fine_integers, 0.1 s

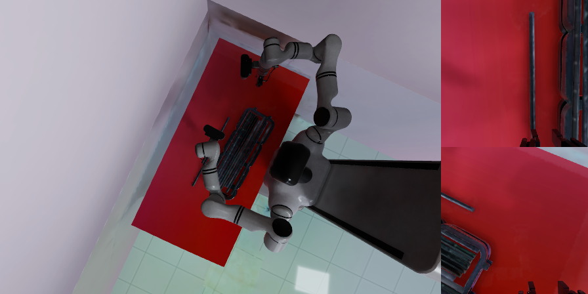R 294 -353 179, 0 0 -100, 41 -91 0, 38. L 363 67 109, -1 0 -100, -100 5 1, 25. Camera 302 68 1326, 2 -4 -100, -91 -42 0
29426,-35281,17910,-30673,-6656,48,3752,36258,6706,10936,21607,-22755,-133,2544

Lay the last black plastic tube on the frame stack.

29413,-35267,17897,-30674,-6668,54,3878,36306,6624,9933,21585,-22769,-156,2576
